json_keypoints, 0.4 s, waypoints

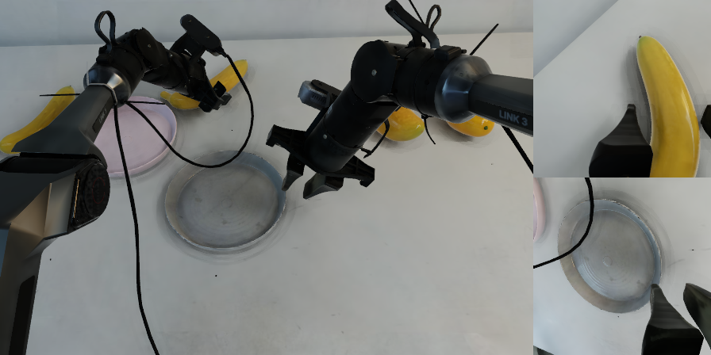R 382 19 71, 7 41 -91, -18 -89 -41, 25. L 649 168 27, 58 -37 -73, -70 -68 -22, 66. Camera 1 42 564, 62 3 -78, 1 -100 -4
{"right": {"points": [373.7, -29.4, 180.1, 385.8, 39.6, 80.0, 377.8, -0.8, 61.4]}, "left": {"points": [580.1, 212.3, 114.4, 619.0, 139.2, 17.6, 679.5, 197.2, 36.1]}}

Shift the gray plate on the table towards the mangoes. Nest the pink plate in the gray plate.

{"right": {"points": [375.0, -28.0, 180.4, 387.4, 39.8, 79.7, 379.8, 0.0, 61.7]}, "left": {"points": [580.6, 216.3, 115.7, 620.3, 143.7, 18.7, 680.4, 202.4, 37.6]}}
